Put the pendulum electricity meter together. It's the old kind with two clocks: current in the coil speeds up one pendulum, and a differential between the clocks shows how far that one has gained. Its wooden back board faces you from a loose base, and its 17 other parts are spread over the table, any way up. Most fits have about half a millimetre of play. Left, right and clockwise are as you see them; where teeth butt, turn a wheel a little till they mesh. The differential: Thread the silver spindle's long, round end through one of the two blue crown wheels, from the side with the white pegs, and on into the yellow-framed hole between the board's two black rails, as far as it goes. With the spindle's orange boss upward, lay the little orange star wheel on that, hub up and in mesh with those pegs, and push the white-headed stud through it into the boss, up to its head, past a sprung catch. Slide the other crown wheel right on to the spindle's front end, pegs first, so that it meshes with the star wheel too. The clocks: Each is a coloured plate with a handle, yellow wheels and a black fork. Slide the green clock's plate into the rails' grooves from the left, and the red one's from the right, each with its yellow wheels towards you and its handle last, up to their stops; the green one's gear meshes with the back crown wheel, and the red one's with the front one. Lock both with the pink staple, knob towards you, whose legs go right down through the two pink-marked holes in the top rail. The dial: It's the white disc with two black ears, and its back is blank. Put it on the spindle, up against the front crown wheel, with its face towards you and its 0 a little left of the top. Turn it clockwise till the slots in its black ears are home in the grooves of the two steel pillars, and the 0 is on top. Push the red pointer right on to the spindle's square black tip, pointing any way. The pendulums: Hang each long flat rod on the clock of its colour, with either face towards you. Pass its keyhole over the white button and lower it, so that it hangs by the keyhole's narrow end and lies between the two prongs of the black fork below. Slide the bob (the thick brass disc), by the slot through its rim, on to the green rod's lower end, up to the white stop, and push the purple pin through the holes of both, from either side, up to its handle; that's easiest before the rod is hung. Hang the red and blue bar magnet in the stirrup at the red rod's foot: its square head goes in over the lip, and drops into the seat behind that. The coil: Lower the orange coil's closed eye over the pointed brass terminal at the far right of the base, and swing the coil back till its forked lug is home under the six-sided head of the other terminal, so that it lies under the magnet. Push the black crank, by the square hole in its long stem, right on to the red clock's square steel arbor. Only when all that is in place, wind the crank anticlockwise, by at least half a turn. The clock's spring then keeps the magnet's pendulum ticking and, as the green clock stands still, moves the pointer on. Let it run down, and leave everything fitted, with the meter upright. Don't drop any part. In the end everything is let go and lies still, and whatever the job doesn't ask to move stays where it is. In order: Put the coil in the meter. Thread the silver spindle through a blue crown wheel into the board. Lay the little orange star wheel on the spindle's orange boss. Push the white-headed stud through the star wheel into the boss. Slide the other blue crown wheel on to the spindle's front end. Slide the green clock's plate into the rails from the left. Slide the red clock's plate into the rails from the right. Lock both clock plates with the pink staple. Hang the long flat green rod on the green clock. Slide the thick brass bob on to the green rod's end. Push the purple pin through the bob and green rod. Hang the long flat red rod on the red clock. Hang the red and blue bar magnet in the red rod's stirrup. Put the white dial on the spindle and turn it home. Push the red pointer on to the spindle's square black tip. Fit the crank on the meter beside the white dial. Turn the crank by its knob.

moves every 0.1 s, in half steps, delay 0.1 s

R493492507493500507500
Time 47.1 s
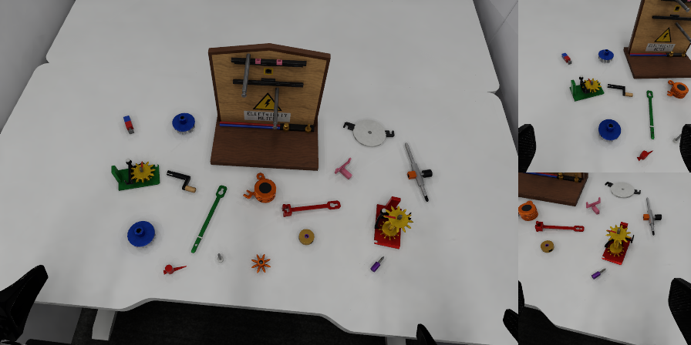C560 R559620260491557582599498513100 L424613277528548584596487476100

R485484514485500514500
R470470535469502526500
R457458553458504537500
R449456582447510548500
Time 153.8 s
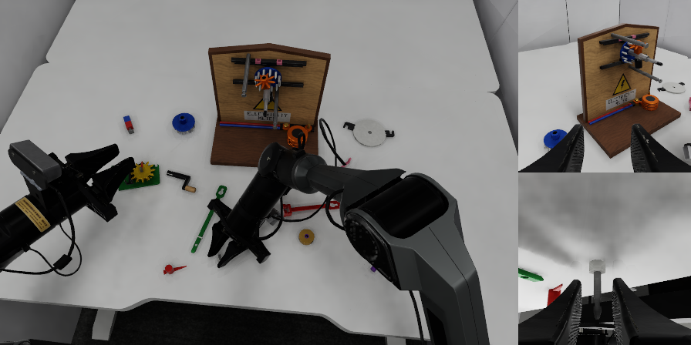C560 R480675296448571453566499425020 L448625323563518575577500436031

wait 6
R507492505
R513484511
R518478514500502500500
R520472516
R522468518
R522468518502500500500
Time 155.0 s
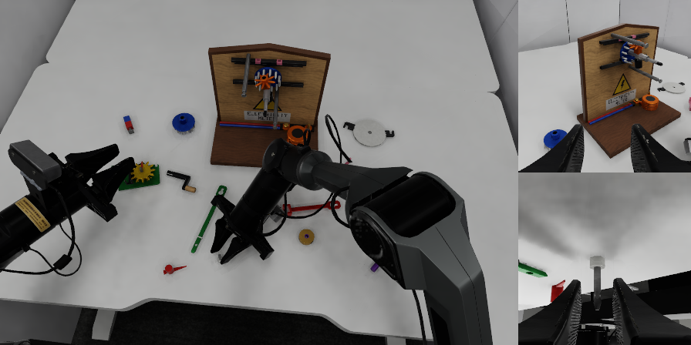C560 R482673298447571453565499424020 L448625323563518575577500436031

R515476512
R509484509
R504490504
R504490504
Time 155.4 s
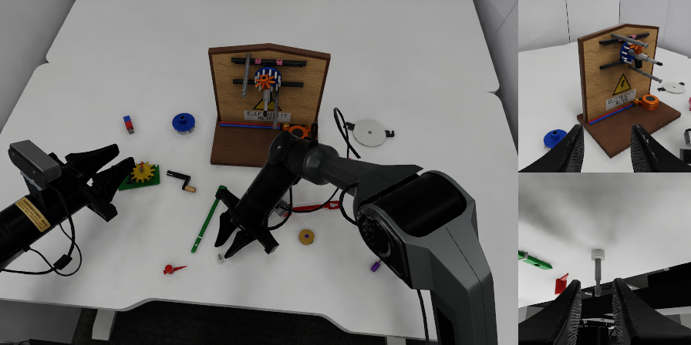C560 R483671299447571454565499424020 L448625323563518575577500436031

R504492504
R504492502
R504492502
R502494502
hold
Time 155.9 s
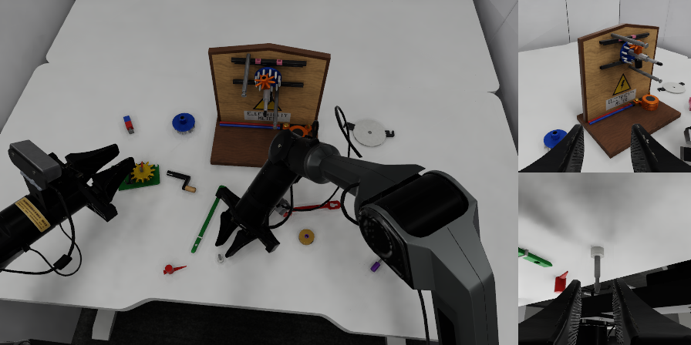C560 R484670299447571454565499424020 L448625323563518575577500436031

hold
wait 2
R498486502
R496472504502502500500
R486456502503518506500
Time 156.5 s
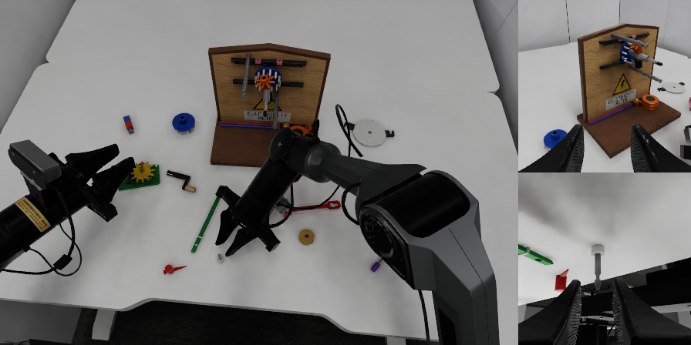C560 R484669300447571454565499424020 L448625323563518575577500436031

R477450496503534510500
R479464492499556512500
R485482494497572512500
R505508493496580504500
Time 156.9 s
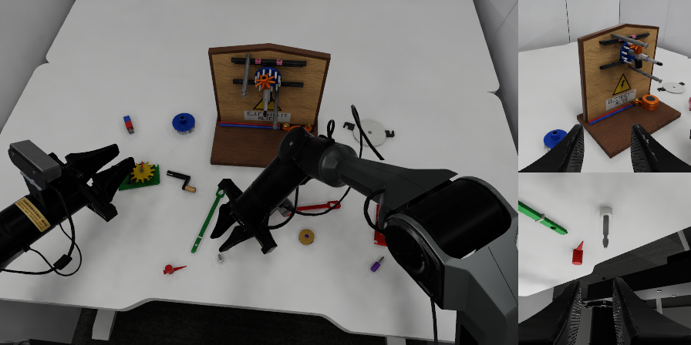C560 R482661299436569466549503413020 L448625323563518575577500436031

R524524495496582498500
R526540497497566492500
R522550496497550490500
R506546497499528492500
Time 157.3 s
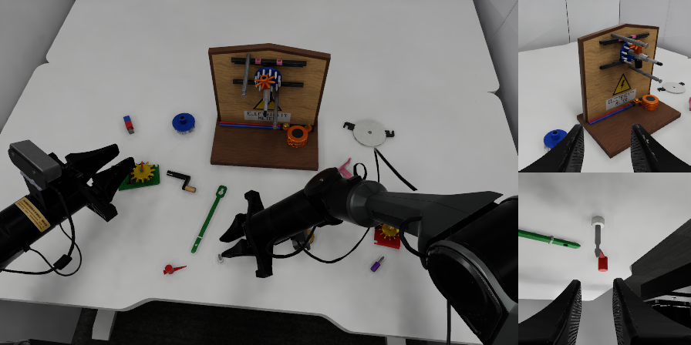C560 R485664298428569493510500401020 L448625323563518575577500436031

R494542499500514496500
R492528499
R495524494
R499518494
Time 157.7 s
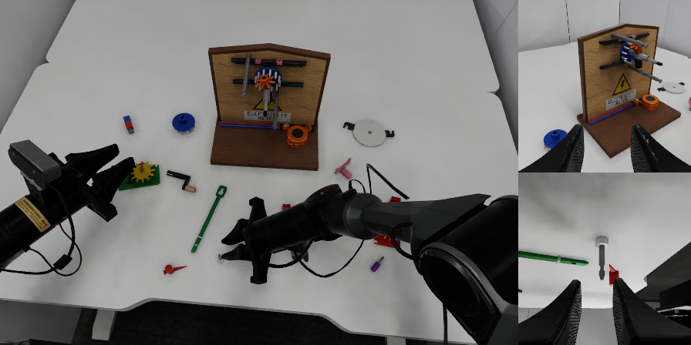C560 R485668298428570499501500400020 L448625323563518575577500436031

R501516494
R501516494
R501516494
R501514494
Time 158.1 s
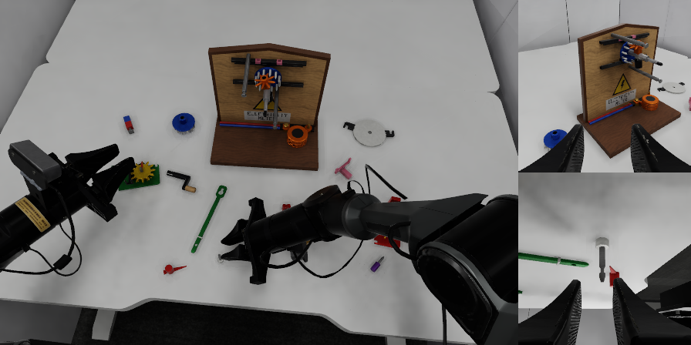C560 R485668298429570499501500400020 L448625323563518575577500436031

R501508494
R502504496
hold
hold
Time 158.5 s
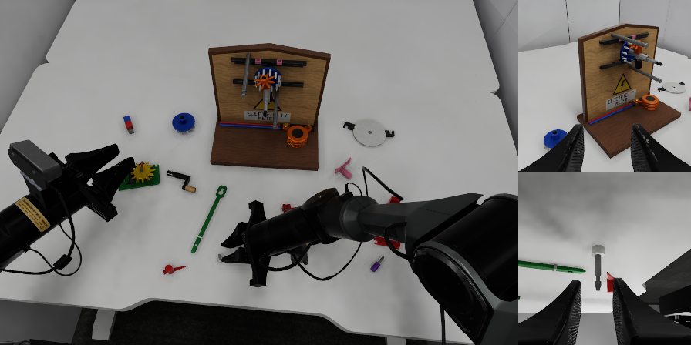C560 R485670297430571499501499400020 L448625323563518575577500436031

hold
R508486501
R516472502
R508452501502482500500
R496436498506464501500
R481444496508442495500
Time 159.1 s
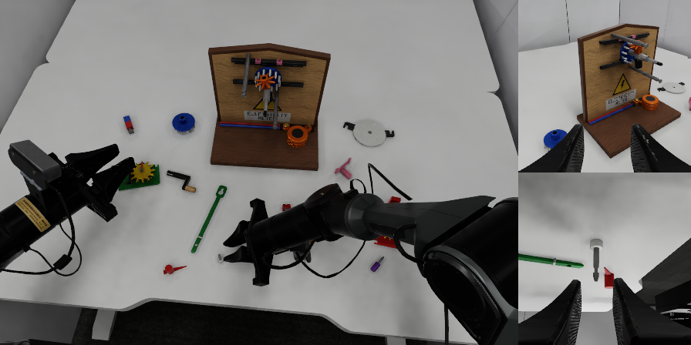C560 R486667297430571496506500400020 L448625323563518575577500436031

R473460495511428487500
R486486502511422473500
R502510504512422462500
R513530505510440461500
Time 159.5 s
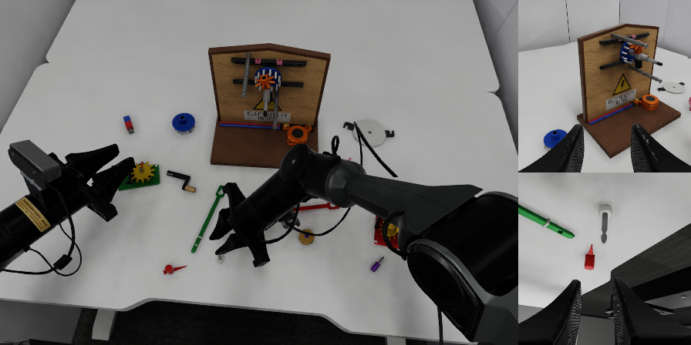C560 R481661298441577476543505410020 L448625323563518575577500436031

R517544506510456465500
R510544503506476477500
R502536500503488490500
R500518500
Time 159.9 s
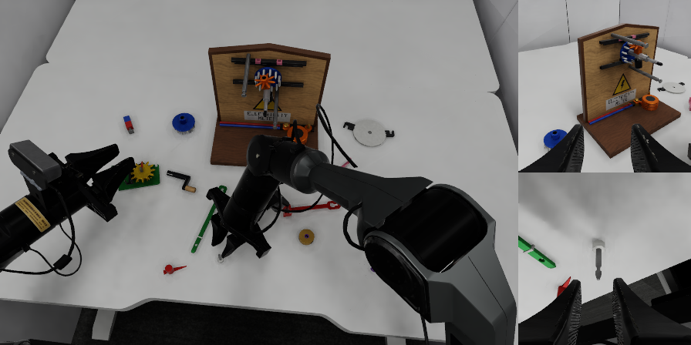C560 R483668298461586467564500423020 L448625323563518575577500436031

R498506502
R499500506
R499498506
R498498504
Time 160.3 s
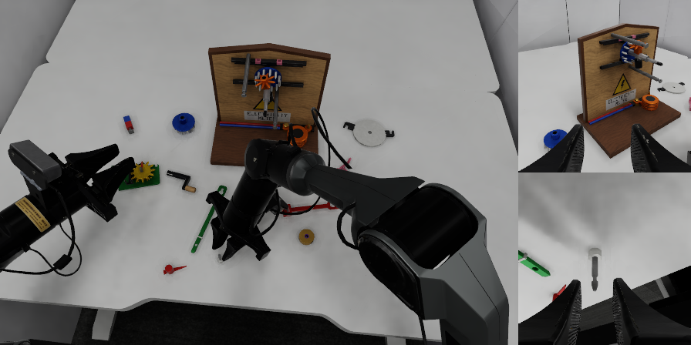C560 R483670298462586467564499423020 L448625323563518575577500436031

R498498504
R498498504
R500498504
R500498504
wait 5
R496510496500494500500
R491518493500488498500
R489522491500484498500
R493522487500484498500
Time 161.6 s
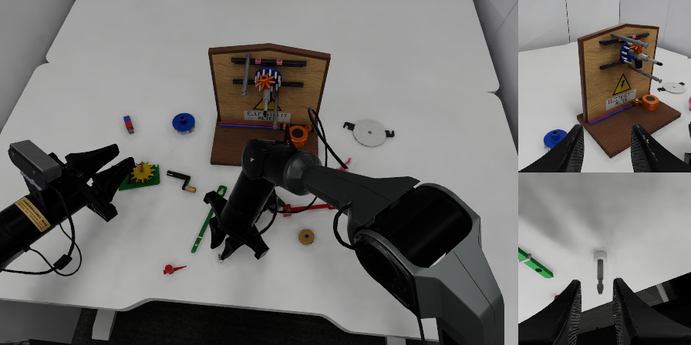C560 R482671299463587467567500426020 L448625323563518575577500436031

R495520487498490498500
R497518486498494498500
R495518487
R495518489
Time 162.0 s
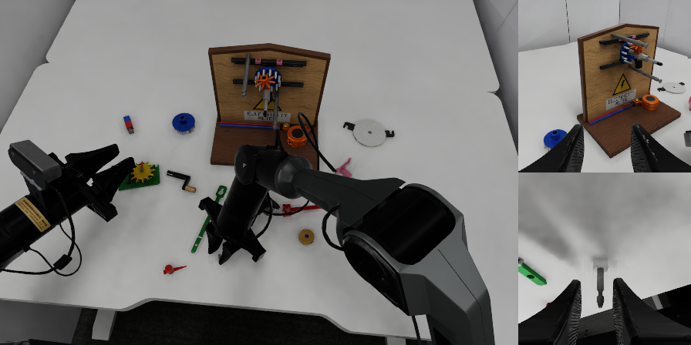C560 R481674297465587465571500429020 L448625323563518575577500436031

R497514490
R499510492
R501508492
R501508490
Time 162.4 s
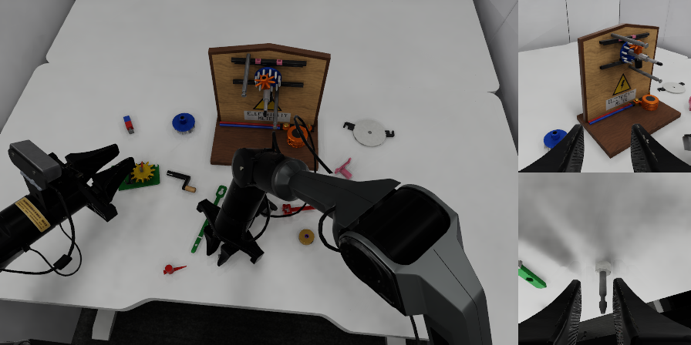C560 R480675297465587466571501430020 L448625323563518575577500436031

R501508492
R501506492
R501506492
R501504494
R500502496
hold
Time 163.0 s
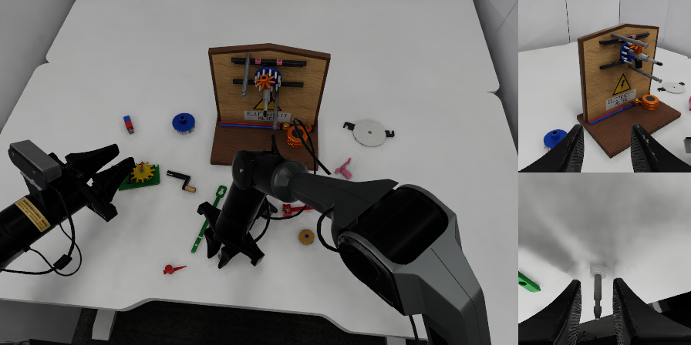C560 R480676296466587465571499430020 L448625323563518575577500436031

hold
hold
R500500500500500500480
R500500500500500500480
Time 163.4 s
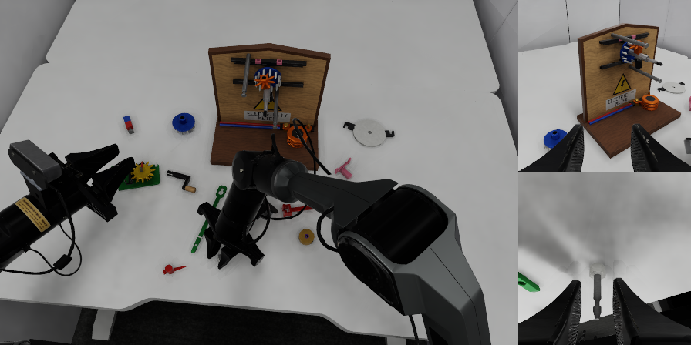C560 R480676296466587465571499430014 L448625323563518575577500436031

R500500500500500500492
hold
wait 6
R500478500 L510498503505508510500
R500458502 L521498506512514517500
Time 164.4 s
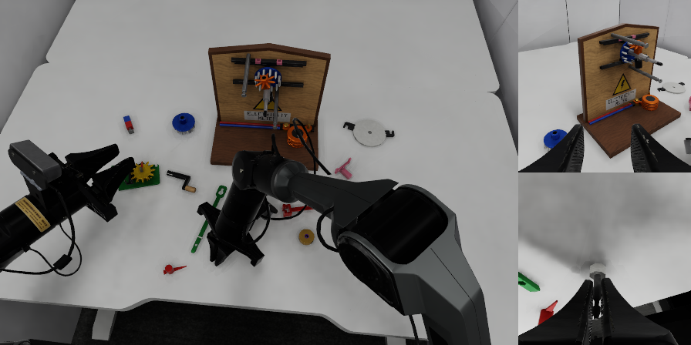C560 R480676296466587465571499430004 L448625323563518575576500436031

R513444523526498503497 L541496510526526535500
R527434547553496504497 L558496512537538548500
R542442570579492507497 L570496513548546557500
R552454587595486508497 L574498510555548560500
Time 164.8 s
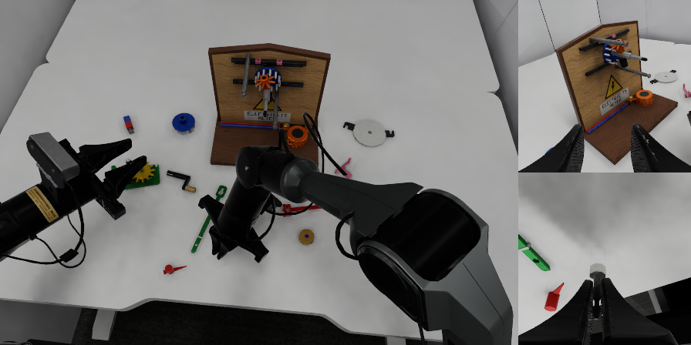C560 R483669299465591477572510431004 L454624324571519568564521426031

R558454590603480505497 L575500508559550560500
R558448590605476503497 L575500506561550558500
R553432585605470501497 L573502506562550556491
R547422579604466497497 L573504504564550553491
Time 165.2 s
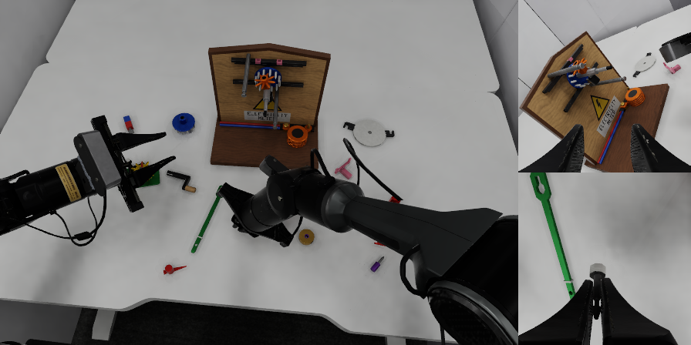C560 R492663311462590522577544454004 L466624326581524553529561426029

R538410570604462493497 L573506502568548549495
R531402565604460491497 L573506502569548547500
R522394552603460487497 L572508500571550545500
R514388541601458485497 L572508500571550543500
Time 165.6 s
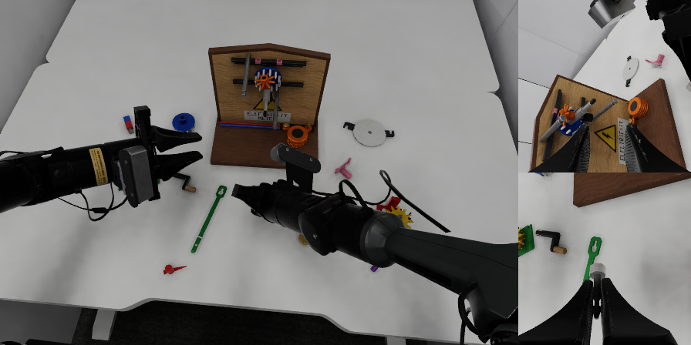C560 R498651320456570556584554500004 L478624326587530538492587451023

R507392523593462486497 L566510501564544537500
R503398512583466489497 L563512501558538530500
R498418502564474493497 L549512505538524520500
R498434500548482495497 L539510508523514512500
